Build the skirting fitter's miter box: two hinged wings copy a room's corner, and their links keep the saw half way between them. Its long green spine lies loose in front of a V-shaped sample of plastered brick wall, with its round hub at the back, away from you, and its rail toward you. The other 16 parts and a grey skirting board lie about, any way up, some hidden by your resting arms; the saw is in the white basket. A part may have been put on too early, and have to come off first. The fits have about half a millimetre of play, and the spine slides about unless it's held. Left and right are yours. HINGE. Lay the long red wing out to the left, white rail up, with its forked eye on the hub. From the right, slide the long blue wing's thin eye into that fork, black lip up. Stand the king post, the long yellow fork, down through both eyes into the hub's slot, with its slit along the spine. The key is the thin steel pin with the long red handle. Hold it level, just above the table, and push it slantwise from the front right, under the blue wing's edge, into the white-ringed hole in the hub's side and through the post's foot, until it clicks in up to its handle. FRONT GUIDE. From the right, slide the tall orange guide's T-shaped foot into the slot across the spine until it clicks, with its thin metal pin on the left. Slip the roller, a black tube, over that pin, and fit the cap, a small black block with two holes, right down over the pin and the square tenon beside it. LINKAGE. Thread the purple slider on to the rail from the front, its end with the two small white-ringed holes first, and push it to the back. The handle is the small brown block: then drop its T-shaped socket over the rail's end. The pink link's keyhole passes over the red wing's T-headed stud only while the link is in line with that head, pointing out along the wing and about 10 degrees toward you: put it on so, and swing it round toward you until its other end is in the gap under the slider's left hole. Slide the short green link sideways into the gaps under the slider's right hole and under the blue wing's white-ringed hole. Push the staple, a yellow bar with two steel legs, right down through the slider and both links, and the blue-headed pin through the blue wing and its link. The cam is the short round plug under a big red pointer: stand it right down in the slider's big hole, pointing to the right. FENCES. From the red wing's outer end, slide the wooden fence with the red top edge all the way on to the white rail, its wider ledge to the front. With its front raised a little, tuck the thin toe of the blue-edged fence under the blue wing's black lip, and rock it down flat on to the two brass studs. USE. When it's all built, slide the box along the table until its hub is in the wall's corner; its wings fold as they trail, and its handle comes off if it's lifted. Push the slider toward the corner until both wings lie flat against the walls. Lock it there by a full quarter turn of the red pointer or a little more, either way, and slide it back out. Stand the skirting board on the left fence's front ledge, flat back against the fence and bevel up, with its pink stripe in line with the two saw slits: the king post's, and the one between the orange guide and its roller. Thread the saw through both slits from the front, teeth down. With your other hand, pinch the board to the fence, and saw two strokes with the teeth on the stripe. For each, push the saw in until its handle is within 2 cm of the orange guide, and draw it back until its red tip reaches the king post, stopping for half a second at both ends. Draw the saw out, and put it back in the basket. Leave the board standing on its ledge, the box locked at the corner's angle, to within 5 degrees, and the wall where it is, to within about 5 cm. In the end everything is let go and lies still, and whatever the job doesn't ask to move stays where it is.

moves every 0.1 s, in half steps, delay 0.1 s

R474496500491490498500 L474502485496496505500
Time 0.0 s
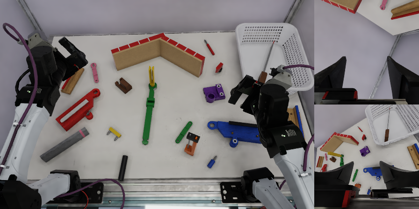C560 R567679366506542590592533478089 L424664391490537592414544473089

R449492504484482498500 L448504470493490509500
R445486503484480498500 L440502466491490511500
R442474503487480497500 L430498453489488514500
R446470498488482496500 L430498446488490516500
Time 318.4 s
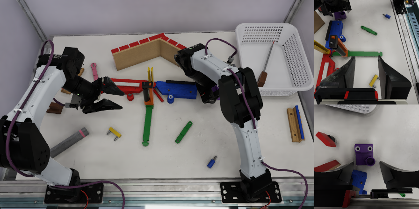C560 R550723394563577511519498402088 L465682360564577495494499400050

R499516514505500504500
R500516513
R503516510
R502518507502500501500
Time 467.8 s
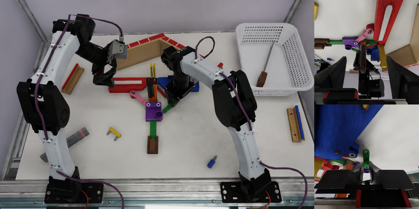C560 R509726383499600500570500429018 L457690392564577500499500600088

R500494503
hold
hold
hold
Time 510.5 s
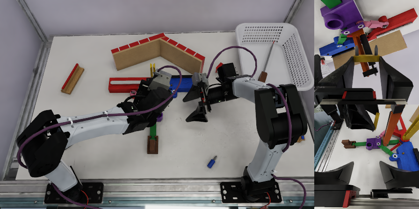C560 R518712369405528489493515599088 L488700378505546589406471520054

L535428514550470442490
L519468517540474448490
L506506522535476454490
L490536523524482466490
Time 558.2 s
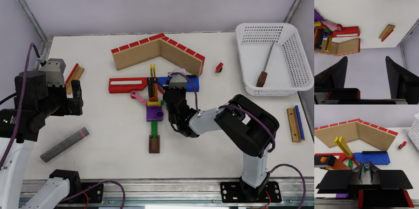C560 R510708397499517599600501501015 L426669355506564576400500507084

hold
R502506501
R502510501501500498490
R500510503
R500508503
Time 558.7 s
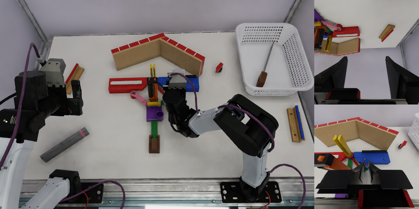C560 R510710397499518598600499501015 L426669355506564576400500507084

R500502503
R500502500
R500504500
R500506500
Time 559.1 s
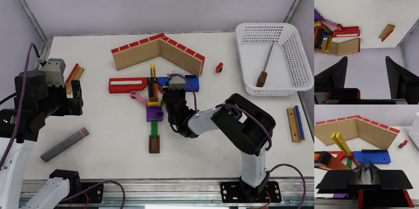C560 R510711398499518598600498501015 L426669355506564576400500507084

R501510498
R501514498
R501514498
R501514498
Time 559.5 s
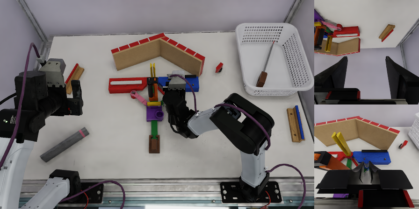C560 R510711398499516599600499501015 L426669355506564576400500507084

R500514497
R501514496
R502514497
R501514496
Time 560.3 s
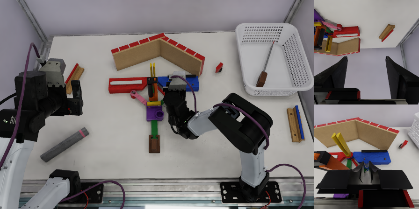C560 R510711398500515599600500500015 L426669355506564576400500507084

R501512496
R501512496
R502512497
R501504498
R501498498
R501490498
R501482498
R500476500
R500468500
R499468502
R500468503
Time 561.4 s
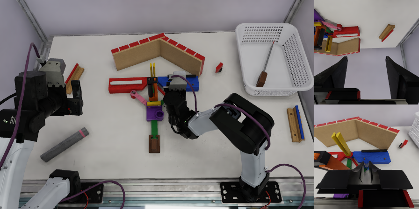C560 R510711398499516599600500501015 L426669355506564576400500507084

R500472503
R500474503
R500476503
R500478503
R500480503
R500482503
R500482503
R500482503
R500482503
R500480503
R500482503
R500482503
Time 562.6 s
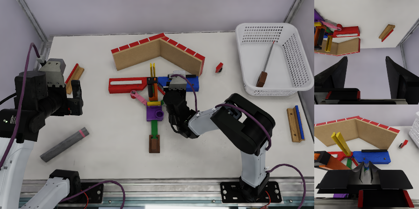C560 R510711398499517599600500501015 L426669355506564576400500507084

R500482503
R499482502
R499482502
R500484503
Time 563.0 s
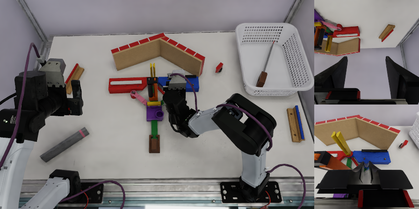C560 R510711398498519598600499502015 L426669355506564576400500507084

R500484503
R500484503505502504490
R500484503505502504490
R500486503505502504490
R499486504505502504490
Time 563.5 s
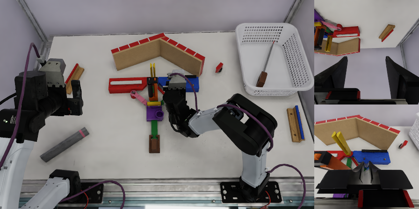C560 R510711397498519598600498502015 L426669355506564576400500507084

R499488504505502504490
R498488503504504505490
R498488503504502505490
R499490504504502505490
R499492504
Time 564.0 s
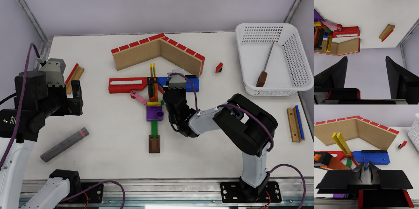C560 R510710398499518598600497502015 L426669355506564576400500507084

R498492503
R496492502
R496494502
R496496502
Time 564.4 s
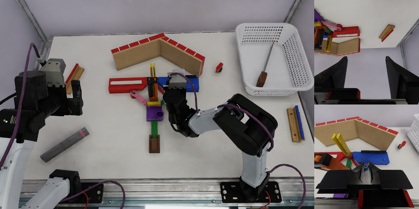C560 R511710398500518598600498501015 L426669355506564576400500507084

R497498500
hold
hold
hold
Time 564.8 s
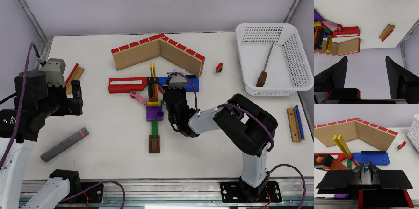C560 R510709398500517599600499501015 L426669355506564576400500507084

hold
R498496499500500500490
R498492499
R497488498502502501490
R500486497
R501494498
R502500497
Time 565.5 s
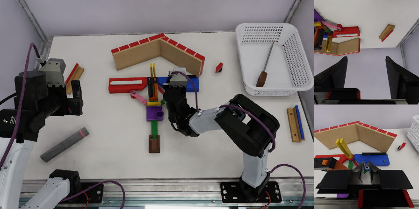C560 R510706398499515599600501500015 L426669355506564576400500507084

R502508497
R502512497495504496490
R502516497495504496490
R502518497496502495490
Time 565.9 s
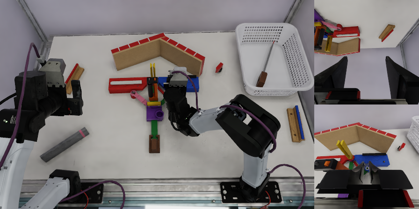C560 R510705398500515599600503500015 L426669355506564576400500507084

R504522495495502494490
R504524495495502494490
R504524495495502494490
R504524495495502494490
R504524495495502494490
R504524495495502494490
R502524494495500494490
R501524496495500494490
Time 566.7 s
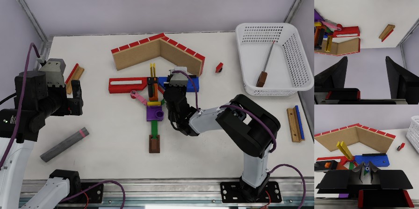C560 R510705399501514599600503499015 L426669355506564576400500507084

R501524496495500494490
R501522496495500494490
R501514496
R500506497
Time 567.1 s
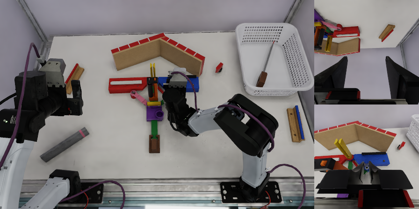C560 R510707398501515599600502498015 L426669355506564576400500507084

R501502498
hold
hold
hold
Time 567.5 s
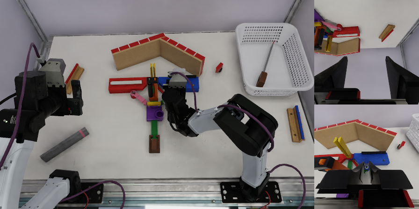C560 R510708398502517599600500498015 L426669355506564576400500507084

R501496498
R501494496500498497490
R500492497
R500492497
R500492497
R500494497
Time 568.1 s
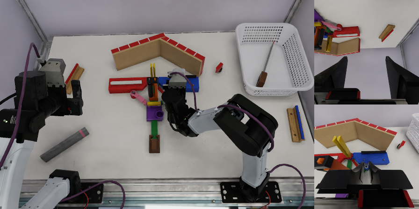C560 R511709398502517598600499498015 L426669355506564576400500507084

R498496499
R498498499
R498498499
R500500497
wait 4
R500502500
R501506498
R500508500
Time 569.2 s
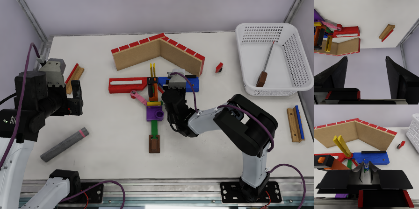C560 R510709398501517599600499499015 L426669355506564576400500507084

R500512500
R499514502
R500518500
R500520500
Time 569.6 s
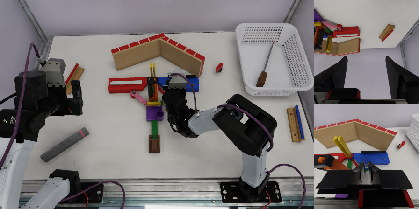C560 R510709398501516599600500499015 L426669355506564576400500507084

R500518500
R500520500
R500520500
R500518500
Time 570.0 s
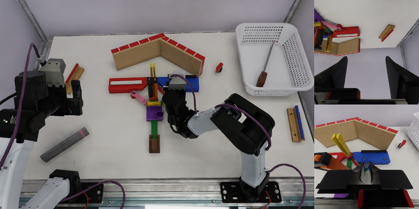C560 R511711398501516599600500499015 L426669355506564576400500507084

R500512500
R500510500
R500510500
R500510500
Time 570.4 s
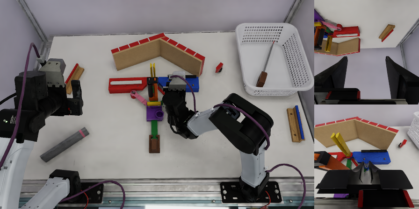C560 R510711398501516599600500499015 L426669355506564576400500507084

R500510500
R500510500
R501510498
R501510498
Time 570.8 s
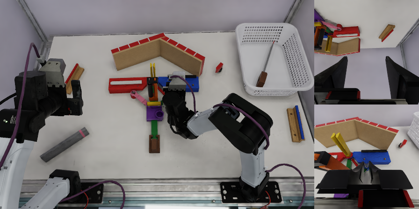C560 R510711398501515599600500499015 L426669355506564576400500507084

R501510498
R501510498
R501510498
R501510498
R501502498
R501494498
R501486498
R501480498
R501472498
R500464500
R500464500
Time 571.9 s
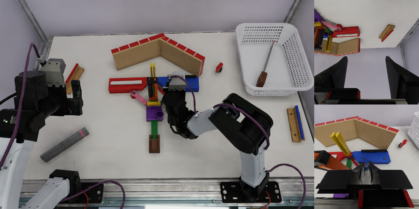C560 R510711397501516599600499499015 L426669355506564576400500507084

R500464503
R500466503
R500470503
R500472503
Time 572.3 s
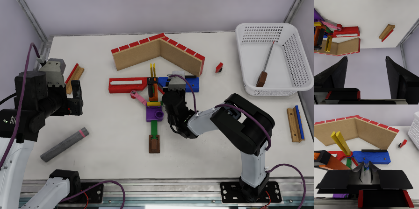C560 R510711397500518598600498500015 L426669355506564576400500507084

R500474503
R500474503
R500476503
R500476503
R500476503
R500476503
R500476503
R500476503
R500478503
R500478503
R500480503
R499480504504502505490
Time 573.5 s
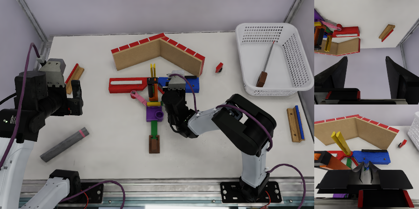C560 R510711397500519598600498500015 L426669355506564576400500507084

R499484504504502505490
R499486504504502505490
R498488506504502505490
R498488506504502505490
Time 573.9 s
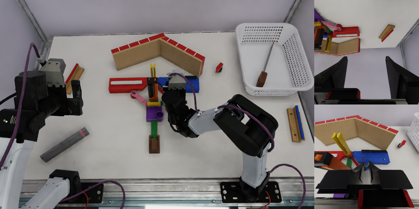C560 R511710397500519598600497500015 L426669355506564576400500507084

R498490506504502505490
R498492503
R499496502
R499496502
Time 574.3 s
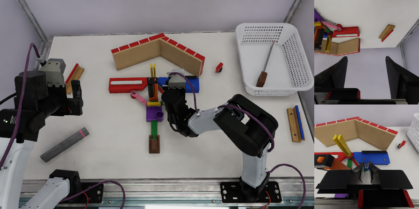C560 R510709397501518598600498500015 L426669355506564576400500507084

R499496502
R497496500
R497496500
hold
hold
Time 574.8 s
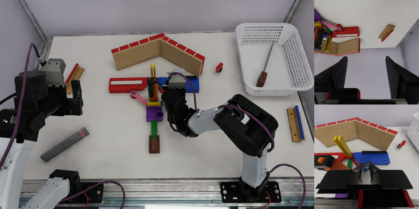C560 R510709397501518598600499499015 L426669355506564576400500507084

hold
hold
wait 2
R501502498503502500490
R501502496
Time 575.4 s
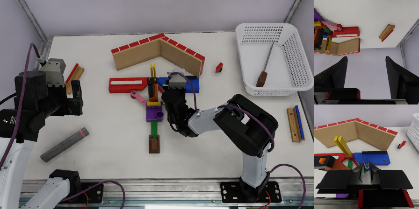C560 R510709397501517599600500499015 L426669355506564576400500507084

R502508497
R501516496
R499522494
R501530493
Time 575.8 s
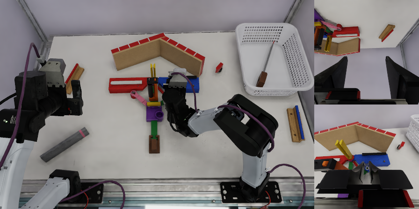C560 R510707398502514599600503498015 L426669355506564576400500507084

R501534493496500495490
R501540493495500494490
R502546491493498492490
R500552490492498491490
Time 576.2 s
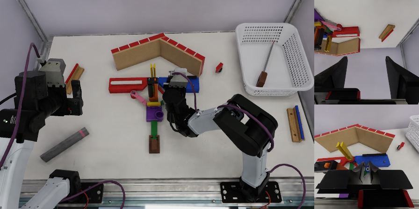C560 R510706398503513599600504497015 L426669355506564576400500507084

R500548490492498491490
R500548490492498491490
R500544490492498491490
R500542490492498491490
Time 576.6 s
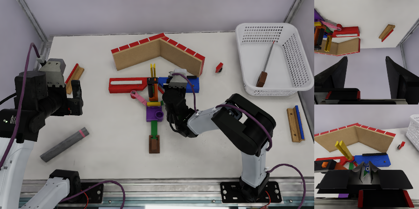C560 R510707399503513599600504497015 L426669355506564576400500507084

R500542490492498491490
R500542490492498491490
R500538490493498492490
R502526491495498494490
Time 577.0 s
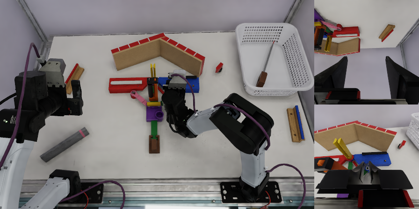C560 R510709398503514599600503497015 L426669355506564576400500507084

R503518492496498495490
R503518492496496495490
R503518492496496495490
R502518494495498494490
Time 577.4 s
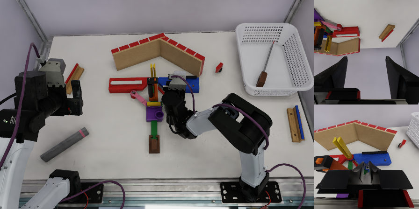C560 R510710398503513599600503496015 L426669355506564576400500507084

R501518496493498492490
R501518496493498492490
R501516496493498492490
R501516496493498492490
R502516497495498494490
R502514497495498494490
R502514497495498494490
R502514497495498494490
R501514498496498495490
R502514497496498495490
R502512497495498496490
R502512497495498496490
R502512497495500496490
R502512497495500496490
R502512497495500496490
R502506497495500496490
R502498497495500496490
R502492497495500496490
R504484498495498496490
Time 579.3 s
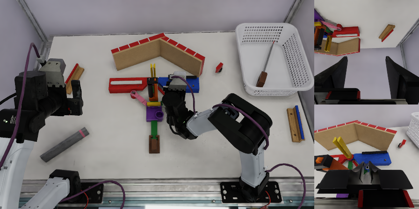C560 R510710398503513599600503497015 L426669355506564576400500507084

R505478496
R506472499
R502460504504502505490
R502458504507504508490
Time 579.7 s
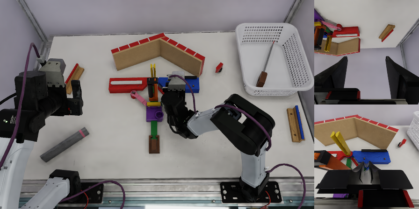C560 R510711397501518598600498499015 L426669355506564576400500507084

R502460507508504509490
R501462508510504510490
R501464508510504510490
R501466508510504510490
R501468508510504510490
R501470508510504510490
R501470508508504509490
R502470507508504509490
R502470507508504509490
R501468508510504510490
R501468508510504510490
R502472507508504509490
R502472507508504509490
R502472507508504509490
R502474507508504509490
R502474507508504509490
R501474506507504508490
R501474506507504508490
R499474504507504508490
R499476504507504508490
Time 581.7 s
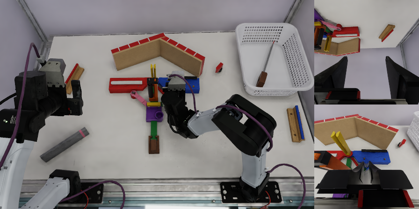C560 R511711396501519598600497499015 L426669355506564576400500507084

R496482505505502506490
R496488505504500505490
R495492504
R495494504
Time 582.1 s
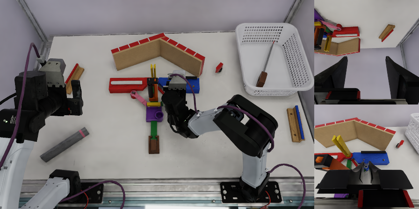C560 R511709397503517599600499498015 L426669355506564576400500507084

R493494502
R495496504
R496496502
R496496502
R494496501
R494496501
R494498501
R496498502
R496498502
R496498502
hold
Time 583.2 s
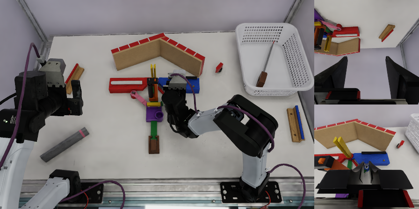C560 R511708397502516599600500498015 L426669355506564576400500507084

hold
hold
hold
hold
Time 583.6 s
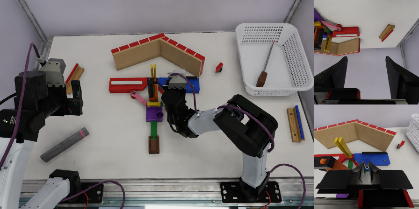C560 R510708397502516599600501498015 L426669355506564576400500507084

R501496498
R501490496498502499490
R501492496
R502496497
R505506496
R506516495496502495490
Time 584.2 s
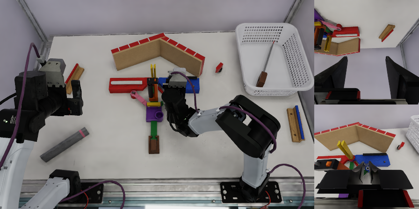C560 R510706397502515599600502498015 L426669355506564576400500507084

R506518495496502495490
R506518495496502495490
R506520495496502495490
R506520495496502495490
R506520495496502495490
R506520495496502495490
R506520495496502495490
R506520495496502495490
R506520495496502495490
R506520495496502495490
R505520496496502495490
R504518495
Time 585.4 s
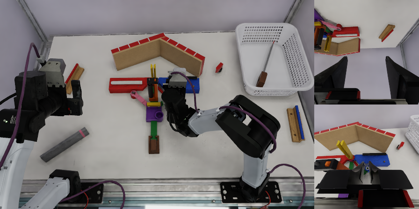C560 R510706397502515599600502497015 L426669355506564576400500507084

R504514495
R502508497
R502504497
hold
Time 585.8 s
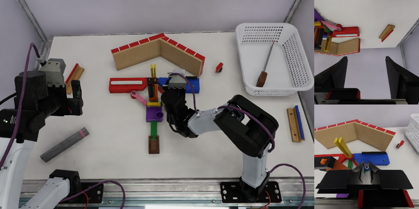C560 R511708397503516599600500497015 L426669355506564576400500507084

hold
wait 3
R500496497
R501494496498500499490
R501494496
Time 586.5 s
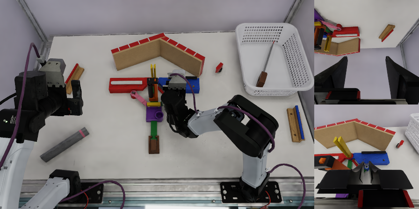C560 R511708396503517599600499497015 L426669355506564576400500507084

R502492497
R501490498
R500490500
R502490501
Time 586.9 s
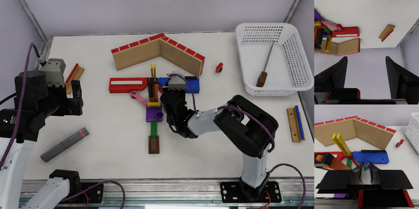C560 R511710396503519598600497497015 L426669355506564576400500507084

R499492502
R499492502
R499494502
R499494502
R500494503
R499494502
R499494502
R499494502
R499494502
R500494503
R499494502
R499494502
R499494502
